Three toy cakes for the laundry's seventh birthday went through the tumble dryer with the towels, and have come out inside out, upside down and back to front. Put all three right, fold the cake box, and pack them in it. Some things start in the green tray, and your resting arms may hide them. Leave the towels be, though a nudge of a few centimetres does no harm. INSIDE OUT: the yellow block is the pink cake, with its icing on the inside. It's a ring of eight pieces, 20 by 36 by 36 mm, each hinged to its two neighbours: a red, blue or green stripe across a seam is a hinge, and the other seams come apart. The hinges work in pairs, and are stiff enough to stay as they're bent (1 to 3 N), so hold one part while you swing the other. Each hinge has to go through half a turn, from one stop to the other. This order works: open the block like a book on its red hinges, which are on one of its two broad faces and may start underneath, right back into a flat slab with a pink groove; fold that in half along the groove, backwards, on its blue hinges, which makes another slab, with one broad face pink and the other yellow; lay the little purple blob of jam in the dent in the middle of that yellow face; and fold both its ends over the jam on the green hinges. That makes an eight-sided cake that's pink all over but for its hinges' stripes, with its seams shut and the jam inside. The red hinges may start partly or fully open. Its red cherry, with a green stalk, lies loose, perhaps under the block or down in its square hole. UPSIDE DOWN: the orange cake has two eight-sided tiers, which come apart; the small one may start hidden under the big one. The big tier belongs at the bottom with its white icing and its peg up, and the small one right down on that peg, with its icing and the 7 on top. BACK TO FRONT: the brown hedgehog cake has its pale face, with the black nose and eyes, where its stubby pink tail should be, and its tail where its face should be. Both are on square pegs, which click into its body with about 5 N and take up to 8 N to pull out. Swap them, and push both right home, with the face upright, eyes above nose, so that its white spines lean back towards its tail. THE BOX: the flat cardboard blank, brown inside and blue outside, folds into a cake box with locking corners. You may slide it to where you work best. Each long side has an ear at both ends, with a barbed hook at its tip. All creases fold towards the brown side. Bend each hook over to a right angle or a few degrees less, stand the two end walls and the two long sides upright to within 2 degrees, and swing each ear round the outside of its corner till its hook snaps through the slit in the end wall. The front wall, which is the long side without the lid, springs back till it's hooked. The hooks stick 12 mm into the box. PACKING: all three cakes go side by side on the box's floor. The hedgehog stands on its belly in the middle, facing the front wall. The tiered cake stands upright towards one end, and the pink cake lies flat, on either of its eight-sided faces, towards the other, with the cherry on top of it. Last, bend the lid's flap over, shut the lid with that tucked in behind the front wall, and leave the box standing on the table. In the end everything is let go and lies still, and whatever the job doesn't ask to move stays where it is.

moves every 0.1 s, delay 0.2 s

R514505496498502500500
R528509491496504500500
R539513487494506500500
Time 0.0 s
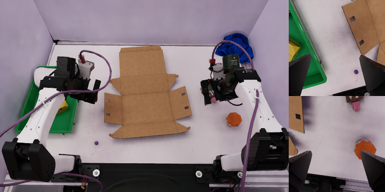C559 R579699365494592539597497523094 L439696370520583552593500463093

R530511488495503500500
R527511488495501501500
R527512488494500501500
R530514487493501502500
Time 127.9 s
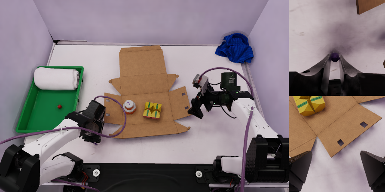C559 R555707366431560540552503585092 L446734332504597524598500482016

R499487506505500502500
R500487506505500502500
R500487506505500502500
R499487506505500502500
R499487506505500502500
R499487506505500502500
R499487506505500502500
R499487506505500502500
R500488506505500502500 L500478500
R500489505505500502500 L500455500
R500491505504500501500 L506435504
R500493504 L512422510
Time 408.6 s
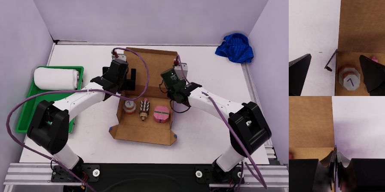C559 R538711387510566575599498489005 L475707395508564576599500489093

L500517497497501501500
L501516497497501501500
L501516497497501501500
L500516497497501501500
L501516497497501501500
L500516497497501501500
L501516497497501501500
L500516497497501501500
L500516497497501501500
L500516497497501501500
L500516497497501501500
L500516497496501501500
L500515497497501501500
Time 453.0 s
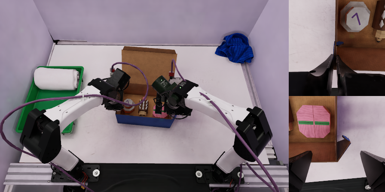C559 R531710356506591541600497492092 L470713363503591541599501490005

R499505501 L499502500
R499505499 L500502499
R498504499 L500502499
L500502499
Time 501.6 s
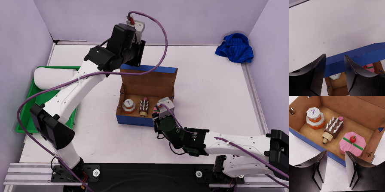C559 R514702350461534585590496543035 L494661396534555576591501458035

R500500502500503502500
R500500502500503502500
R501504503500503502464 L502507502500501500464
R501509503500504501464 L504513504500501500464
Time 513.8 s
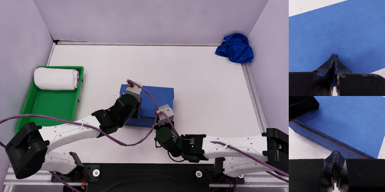C559 R513705344464534587592498540000 L495705365539547579590498456000

L491522491494500507500
L491522491494500507500
L491521491494500507500
L491521491494500507500
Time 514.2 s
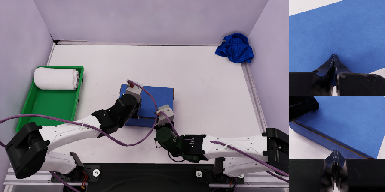C559 R513705344463534587592498540000 L495706365539547579590498456000

L491519492495500506500
L492514494496500504500
L493512495497500504500
L493512495497500504500
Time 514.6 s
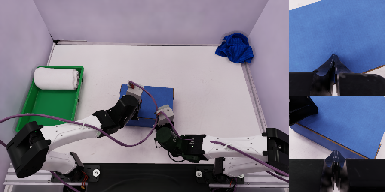C559 R513705344463534587592498540000 L494708363538550578590500456000

L493512495497500504500
L493512495497500504500
L493512495497500504500
L493512495497500504500
L493512495497500504500
L493512495497500504500
L492512495497500504500
L493512495497500504500
R514495503499499499530 L493499495497500504540
R527490507497497498530 L493486495497500504540
R527490507497497498525 L493484495497500503539
R534494508496495496500 L493472498498499502508
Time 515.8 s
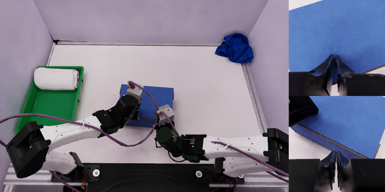C559 R514704344463534586592499540016 L494708363538551577590500456021

R535505504494492491500 L496460501
R529512501493491489500 L499458504502499498500
R532511502493491489500 L497448507505499494500
R532509501492489489500 L495439509507500491500
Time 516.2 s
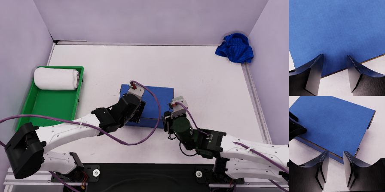C559 R525696348462533587592503539029 L491707359534561572589505454044

R525511500493490490500 L497440510508500490500
R525506500493490491500 L487443512509500489500
R520500498494488493500 L477452510509502490500
R519496500494488494500 L470459508508502492500
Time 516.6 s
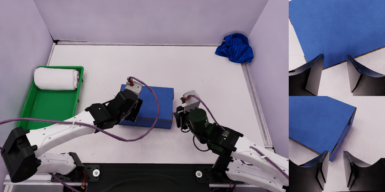C559 R537695350463539585592500540029 L488701358533564570588505453044

R522493503495489496500 L465462506508503492500
R519492501495487496500 L464469503507505494500
R519492501495487496500 L462474502507507495500
R519490500495486497500 L461475501507507496500
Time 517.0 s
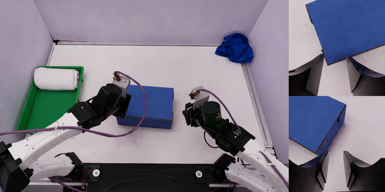C559 R546693352463544582591499542029 L477694358534562571589503455044

R517489500495485497500 L463474500508509496500
R517490500495485498500 L464473500508509496500
R516492501495485498500 L464474500508510497500
R516494501494484498500 L465475500508511497500
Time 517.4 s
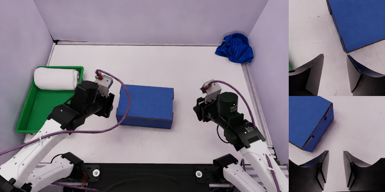C559 R557689354463548579590498543029 L461692357535563569589500454044

R514493500495485499500 L468474500509512498500
R506494499497485500500 L481471502511512498500
R502495498498486501500 L487467504513513498500
R501495498498487501500 L490463507515512498500
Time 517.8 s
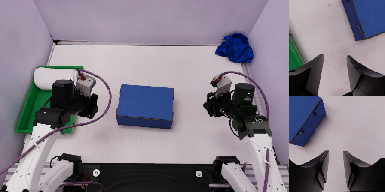C559 R566686356462554575589498546029 L446694355536567565589496454044

R502494500499489501500 L488462510516510499500
R503494502499491501500 L487465512516508500500
R501496500499491501500 L491468512515509501500
R500495500500491502500 L492469512515508501500
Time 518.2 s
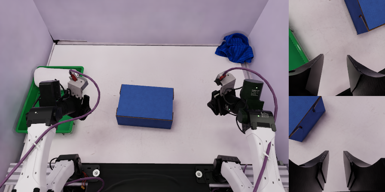C559 R569685356459556572586498551029 L441692353541567562586493450044

R500495500500492502500 L492469513515507501500
R499495501500493503500 L492469513515506502500
R498496501500493503500 L491469513515505502500
R499496501500494503500 L491469514515505502500
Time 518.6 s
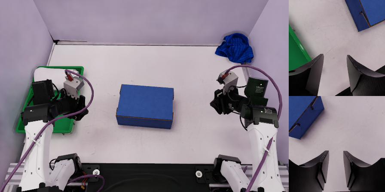C559 R571684357458558570585497553029 L438692352544566560584492447044

R497496501501494503500 L493470514515504502500
R496496500501494503500 L496471515515504502500
R494496500501494503500 L498472514515504503500
R494496501501495503500 L498472515515503503500
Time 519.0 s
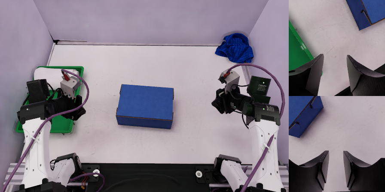C559 R573684357457559569584498554029 L436691352546566560583491446044

R494497501501495503500 L497472515515502503500
R494497501501495504500 L497472516515502503500
R494497501501496504500 L497472516515502503500
R494497501501496504500 L497472516515502503500
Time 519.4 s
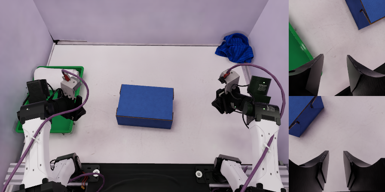C559 R573684357457559568583497555029 L437691352546566559583491445044

R495498501501496503500 L497472516515502503500
R495498501501496503500 L497472516515502503500
R495497501501496503500 L497474515514502502500
R495497501501496503500 L497480512512502502500
R495497501501496503500 L498488508508501501500
R495497501501496504500 L498493506505500501500
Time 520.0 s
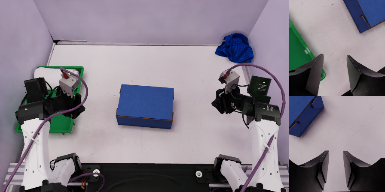C559 R573684357457559568583497555029 L436686354547561564582497443044

R495498501501496504500 L498494505504500501500
R495498501501496503500 L498495505504500501500
R495498501501496503500 L498495505504500501500
R496498501500497502500 L498495505504500501500
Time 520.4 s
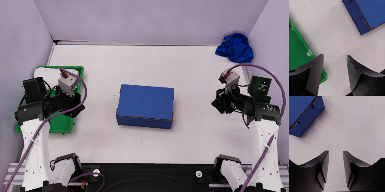C559 R572684357456558568583498556029 L436685354547560564582498443044

R496498501500497502500 L498495505504500501500
R496498501500497502500 L498495505504500501500
R496498501501497502500 L498495505504500501500
R496499501501497502500 L498495505504499501500
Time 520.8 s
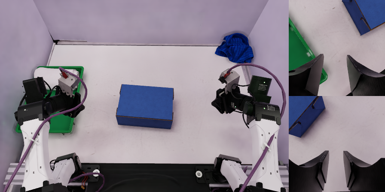C559 R572684357455558568583498556029 L436685355547560564582498442044

R496499501501497502500 L498496504503499501500
R496499501501497502500 L499497503
R496499501501497502500 L499499502
R496499501501497502500
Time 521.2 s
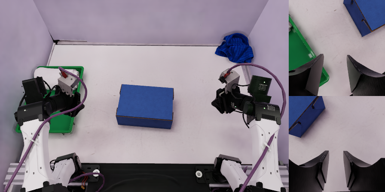C559 R572684357455558568583498556029 L436684355547559566582500442044

R496499501501497502500
R497499501
hold
hold
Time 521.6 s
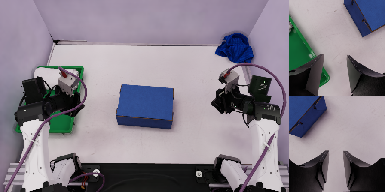C559 R571683357453557567582499558029 L436684356547559566582500442044

hold
hold
hold
hold
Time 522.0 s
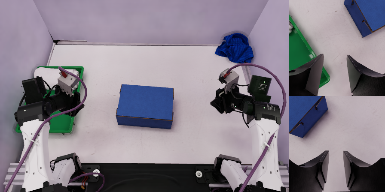C559 R571683357452557567581499559029 L436684356547558567582501442044

hold
hold
hold
hold
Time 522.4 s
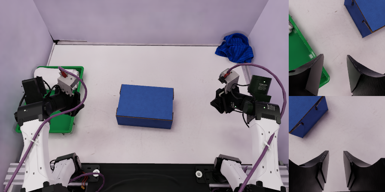C559 R571683357452557567581499559029 L436684356547558567582500442044

hold
hold
hold
hold
hold
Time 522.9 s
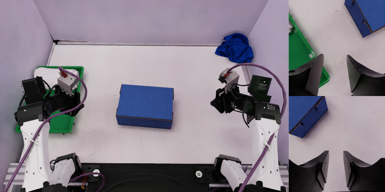C559 R571683357452557567581499559029 L436684356546558567582500443044

done
